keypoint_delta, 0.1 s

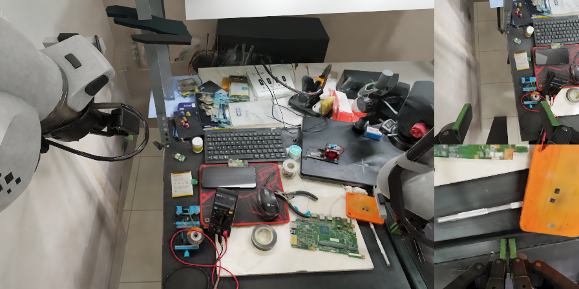R 499 768 339, 0 100 -1, 9 1 100, 7. L -198 393 348, 3 88 48, 100 -3 0, 91. Camera 795, 0 77 64, 100 -1 0

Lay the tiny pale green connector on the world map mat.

R500503501501501508500500495
